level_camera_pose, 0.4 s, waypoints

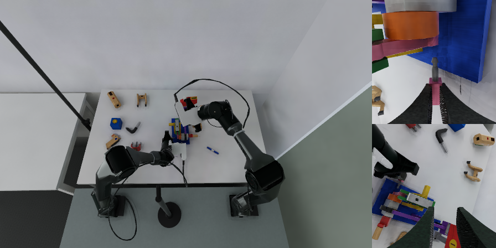R -2 715 444, -59 75 30, -36 -57 74, 26. L -86 953 452, -4 66 75, 4 75 -66, 11. Camera 980, 1 87 50, 100 -1 0
R499679361441575530464443574026 L479738363496566575504575434011

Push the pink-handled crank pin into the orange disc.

L479737363496565576505576435000
